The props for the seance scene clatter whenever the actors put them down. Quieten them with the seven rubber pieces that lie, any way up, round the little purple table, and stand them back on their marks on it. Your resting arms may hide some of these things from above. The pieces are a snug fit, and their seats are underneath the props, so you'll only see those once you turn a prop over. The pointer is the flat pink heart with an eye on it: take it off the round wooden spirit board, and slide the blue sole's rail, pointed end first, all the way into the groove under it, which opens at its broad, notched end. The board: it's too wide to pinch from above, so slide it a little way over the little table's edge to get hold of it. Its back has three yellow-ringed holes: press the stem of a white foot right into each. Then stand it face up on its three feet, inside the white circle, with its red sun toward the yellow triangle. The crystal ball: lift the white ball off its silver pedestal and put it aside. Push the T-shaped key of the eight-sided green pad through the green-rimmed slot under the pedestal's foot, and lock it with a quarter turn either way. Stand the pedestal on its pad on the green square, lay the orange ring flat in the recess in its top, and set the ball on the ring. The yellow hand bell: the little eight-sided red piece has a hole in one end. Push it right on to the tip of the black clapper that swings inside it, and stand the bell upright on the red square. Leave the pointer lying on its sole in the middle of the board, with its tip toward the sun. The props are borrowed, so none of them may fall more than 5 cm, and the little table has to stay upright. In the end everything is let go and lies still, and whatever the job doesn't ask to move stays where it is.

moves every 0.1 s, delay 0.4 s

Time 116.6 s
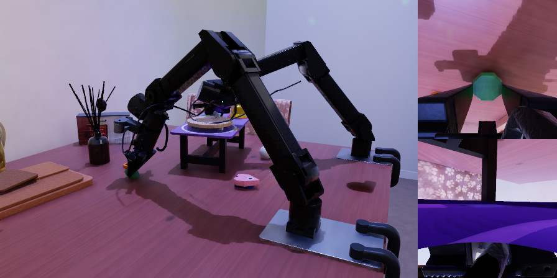C514 R502552563477534591403502475016 L444584485458590508481500402039

R503470481497498504490 L507465500
R501472464486494513490 L516454494500497501490
R498476449476489522490 L525448487499494500490
R494481438468485527490 L535446477498490500490
R490485434464483529490 L540448470498488501490
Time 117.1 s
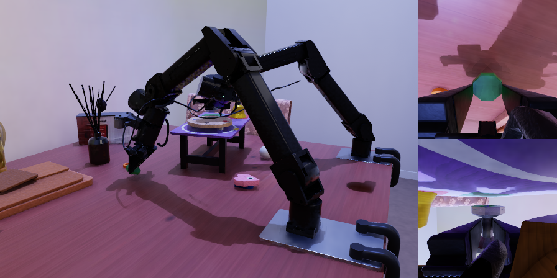C514 R501547560475535590404499474016 L445579484459591507482499402039

R489486436462481528490 L543452466500487500490
R488483437461480528490 L544454465503486500490
R487481438460480528490 L542451466504487502490
R486481438460479527490 L540448468503488503490
R487483437459478525490 L538447467502490505490
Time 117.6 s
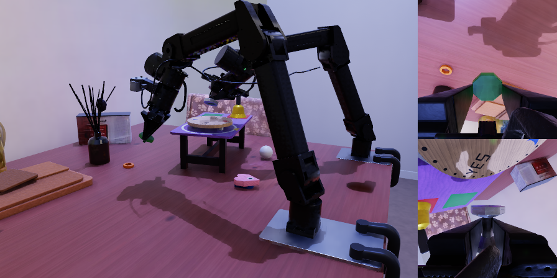C514 R501537534443555561418454466016 L459554475456590502493499400039

R488481435458478524490 L538447465501491507490
R492478433457476523490 L540448464501493508490
R496474432457475522490 L541450463502494508490
R499468433457473520490 L543459469505496507490
R501466433457472519490 L545467476508499506490
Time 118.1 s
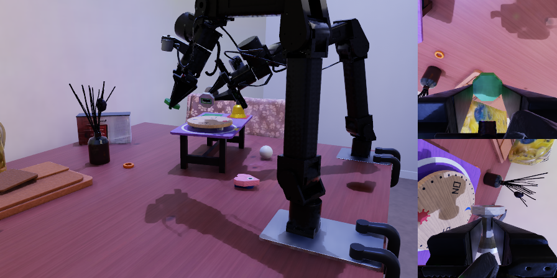C514 R496534507412548504452413491016 L478528461451587500510506401039

R504466436459471517490 L541483493512502502490
R507466439461470517490 L536494506514505500490
R509469451468473515490 L522503511510504498490
R512473461474477513490 L510506512507502498490
R511479475482484509490 L503505507504501499490
